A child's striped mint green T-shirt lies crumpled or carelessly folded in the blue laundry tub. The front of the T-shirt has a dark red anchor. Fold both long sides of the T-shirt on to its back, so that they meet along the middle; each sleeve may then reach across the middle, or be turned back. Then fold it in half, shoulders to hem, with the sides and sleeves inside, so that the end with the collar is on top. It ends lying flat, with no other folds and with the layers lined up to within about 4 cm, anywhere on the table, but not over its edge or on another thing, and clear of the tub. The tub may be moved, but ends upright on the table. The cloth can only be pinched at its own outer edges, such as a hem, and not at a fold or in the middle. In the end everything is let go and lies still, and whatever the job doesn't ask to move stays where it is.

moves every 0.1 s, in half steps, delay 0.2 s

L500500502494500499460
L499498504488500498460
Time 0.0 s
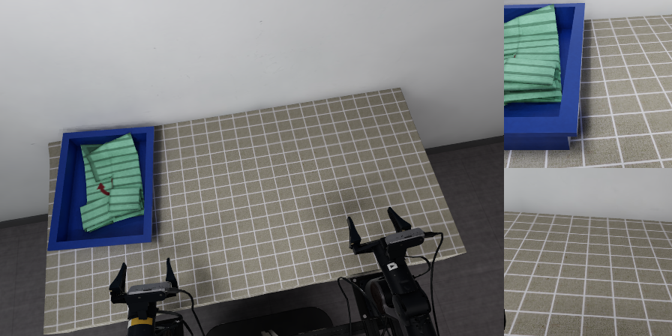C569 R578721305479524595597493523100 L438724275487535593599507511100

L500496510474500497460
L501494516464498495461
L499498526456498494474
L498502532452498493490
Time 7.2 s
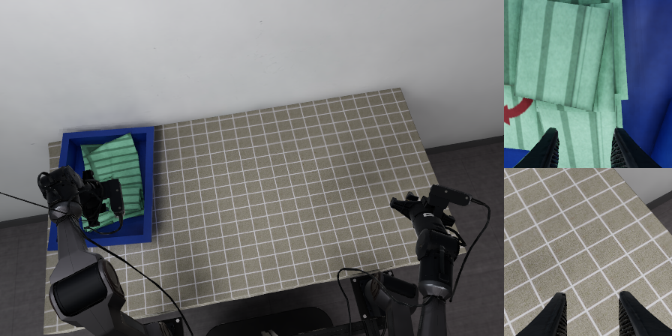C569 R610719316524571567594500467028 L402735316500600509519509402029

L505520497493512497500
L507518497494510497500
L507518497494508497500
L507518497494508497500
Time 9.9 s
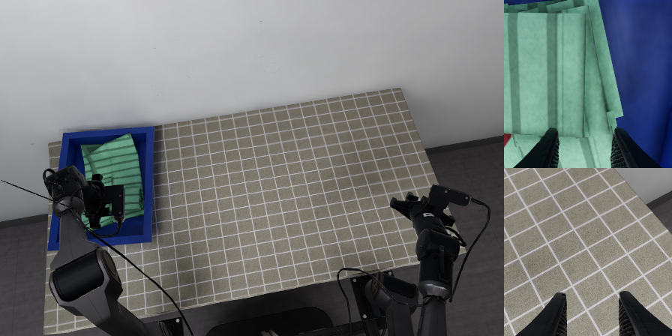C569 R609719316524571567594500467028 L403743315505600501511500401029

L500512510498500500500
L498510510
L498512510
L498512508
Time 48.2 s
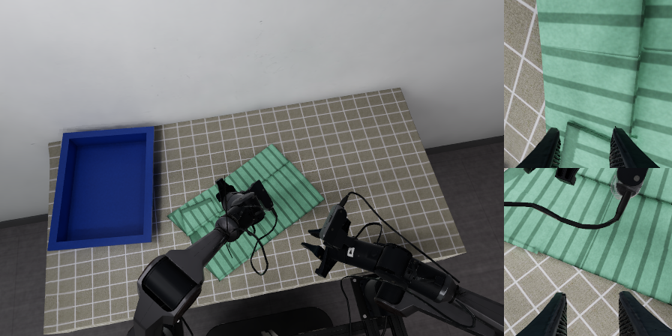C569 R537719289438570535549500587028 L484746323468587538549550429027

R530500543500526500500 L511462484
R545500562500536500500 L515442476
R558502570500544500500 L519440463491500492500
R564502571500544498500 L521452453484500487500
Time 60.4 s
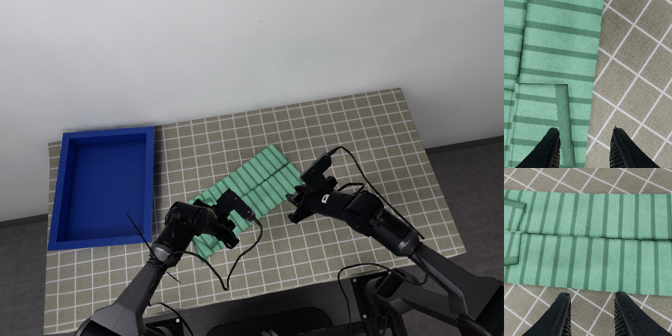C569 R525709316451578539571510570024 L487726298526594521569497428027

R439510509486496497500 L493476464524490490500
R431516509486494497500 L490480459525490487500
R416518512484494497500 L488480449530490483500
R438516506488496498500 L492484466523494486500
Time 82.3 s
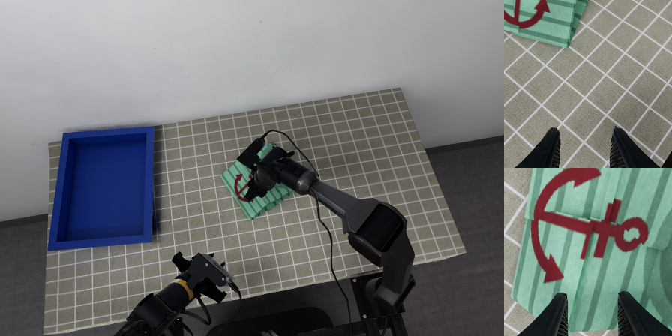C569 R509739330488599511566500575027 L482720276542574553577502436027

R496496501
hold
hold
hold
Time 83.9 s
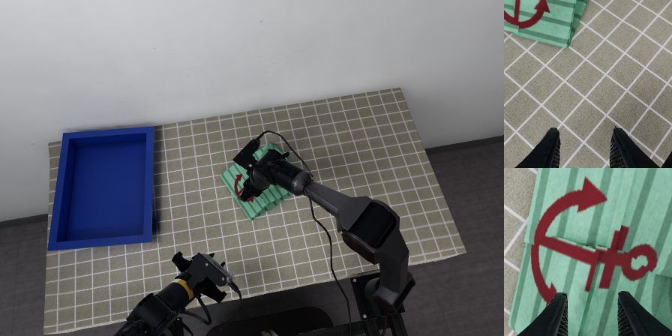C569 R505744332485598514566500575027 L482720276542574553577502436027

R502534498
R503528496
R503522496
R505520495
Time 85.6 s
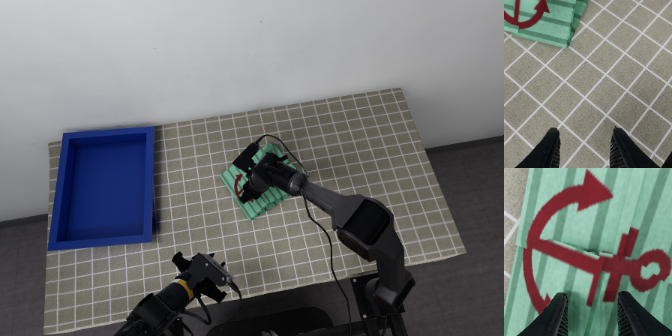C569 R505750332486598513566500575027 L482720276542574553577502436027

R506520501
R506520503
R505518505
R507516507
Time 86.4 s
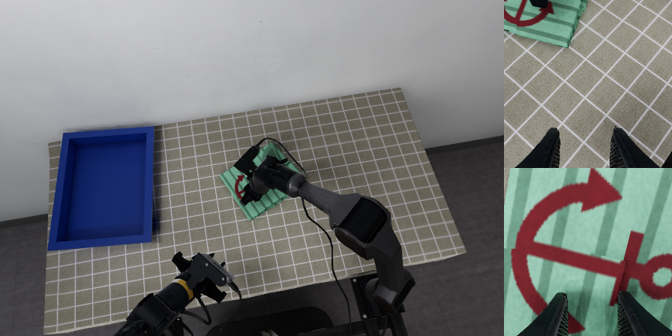C569 R506755332486598512566500575027 L482720276542574553577502436027

R507516505
R507518505
R511522504
R509518504
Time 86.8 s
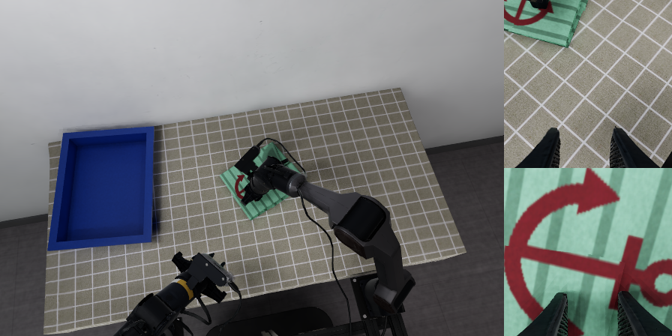C569 R506756333486598513566500575027 L482720276542574553577502436027

R510518502
R511518498
R513516498
R513516498
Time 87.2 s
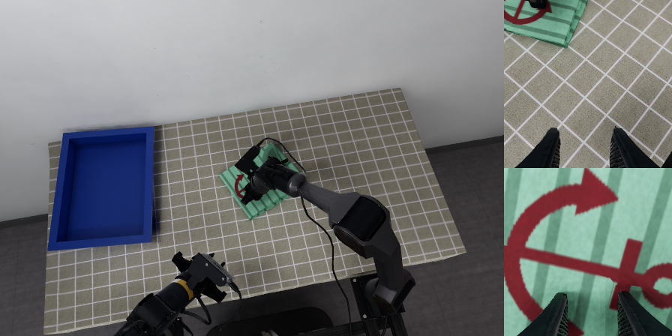C569 R506756333485598514566499575027 L482720276542574553577502436027

R513516498
R511516498
R511516498
R509514496
R500500500500500500500
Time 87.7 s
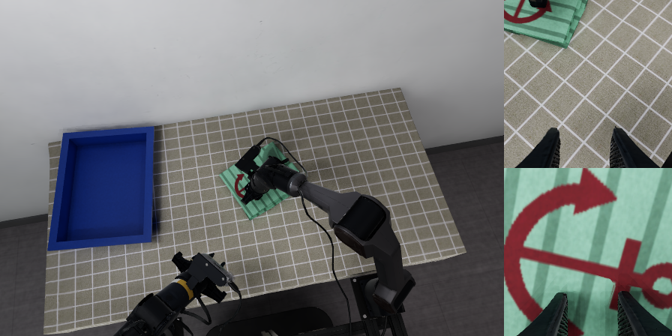C569 R506757334485598514566499575027 L482720276542574553577502436027

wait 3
R502494498
R503486496
R507462493
R510438492
R517404485503500505500
R520374481510500512500
R532360474519502520500
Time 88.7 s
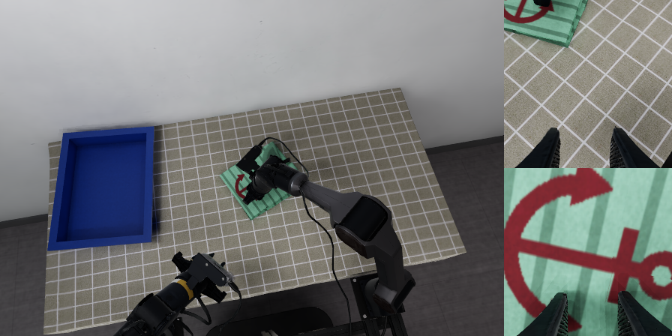C569 R509753332488599512566499575027 L482720276542574553577502436027

R544364464522502525500
R557376450523504527500
R561384449527504530500
R557402450527504530500
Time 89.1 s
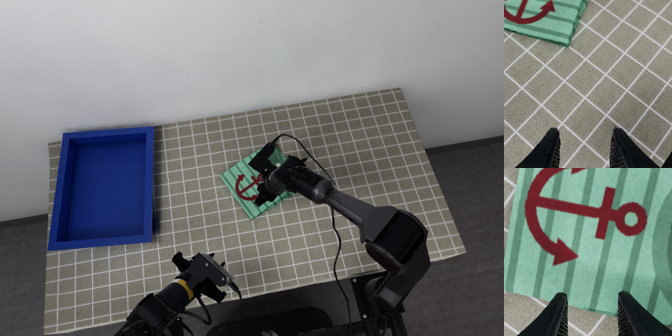C569 R517735326480596519566499575027 L482720276542574553577502436027

R554418453527504530500
R549430458525504527500
R549440458525502527500
R551448457525502527500
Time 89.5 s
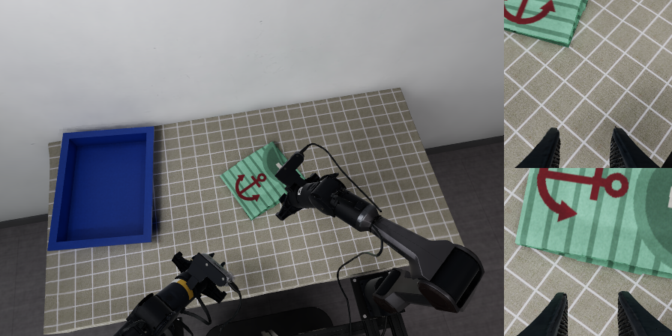C569 R528725316469590529568499574027 L482720276542574553577502436027

R551454457525502527500
R530460473518502522500
R523466478519502520500
R521470478519502520500
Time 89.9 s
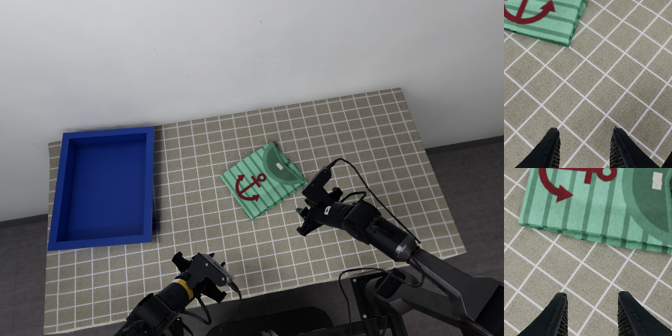C569 R538722309461584538569499572027 L482720276542574553577502436027

R523472476519502520500
R520472479517502520500
R515472487515500517500
R508472491513500515500
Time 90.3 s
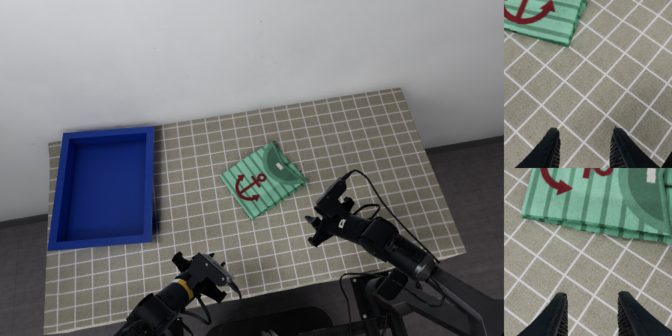C569 R543722304456579543569500572027 L482720276542574553577502436027

R503472493511500514500
R503474493511500514500
R503474493511500514500
R503476493512500512500
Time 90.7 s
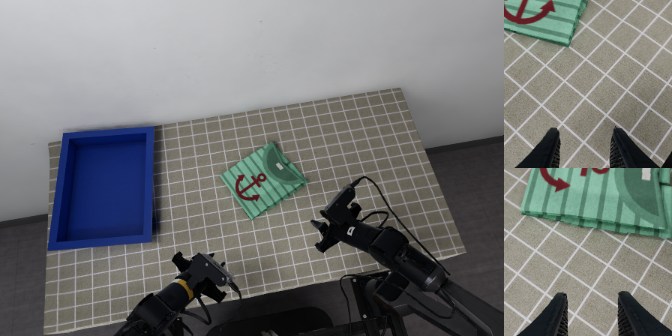C569 R545722302454576545570500572027 L482720276542574553577502436027

R503474494512500512500
R498474498510500512500
R493472503510500510500
R493470505508500510500
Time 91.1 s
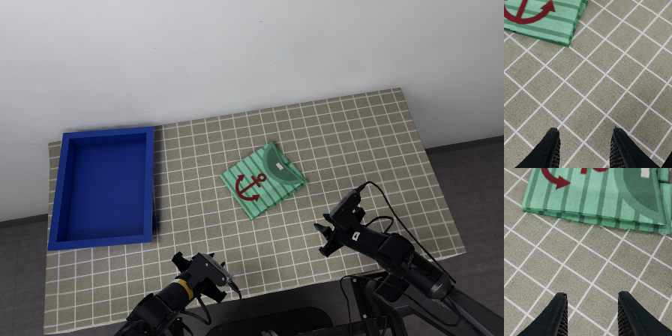C569 R547723300453575547570500571027 L482720276542574553577502436027

R491470504508500510500
R491470504508500510500
R491474504507500507500
R493480503505500507500
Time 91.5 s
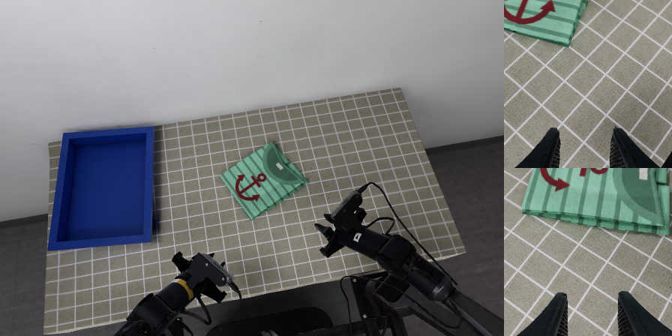C569 R547722300452573548570499571027 L482720276542574553577502436027

R495486503
R498492502
hold
hold
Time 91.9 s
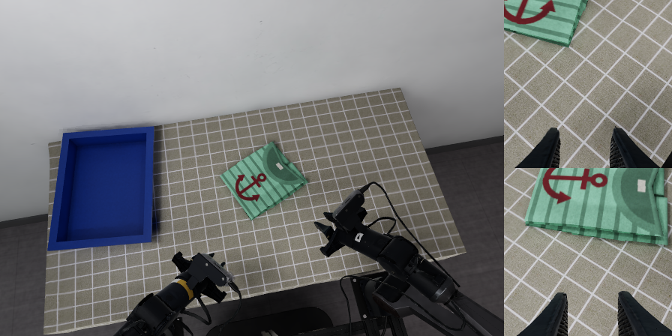C569 R546720301450571550570500571027 L482720276542574553577502436027

hold
hold
hold
hold
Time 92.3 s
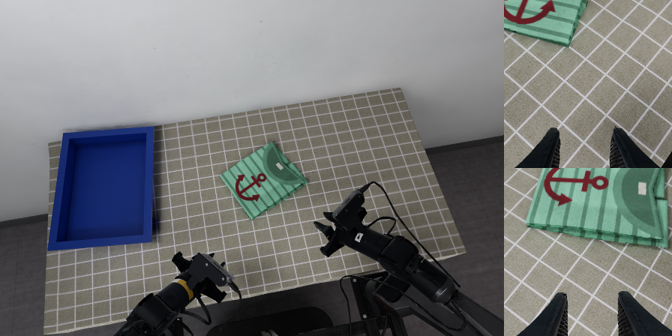C569 R546719301450571550570500571027 L482720276542574553577502436027

hold
hold
hold
hold
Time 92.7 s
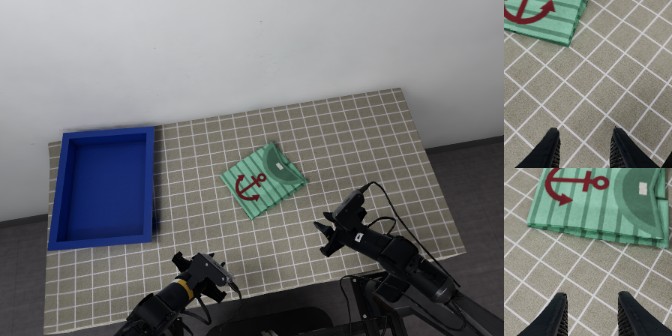C569 R546719301449571549570500571027 L482720276542574553577502436027

hold
hold
hold
hold
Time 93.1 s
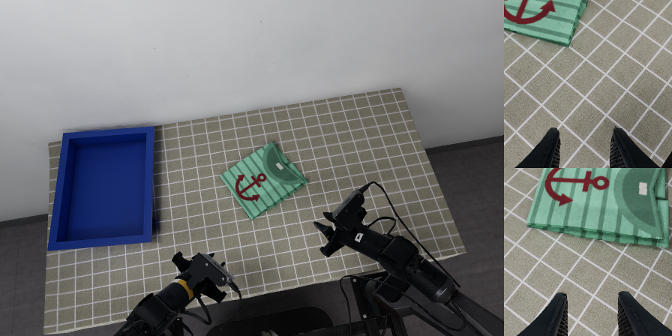C569 R546719301449571549570500571027 L482720276542574553577502436027

done
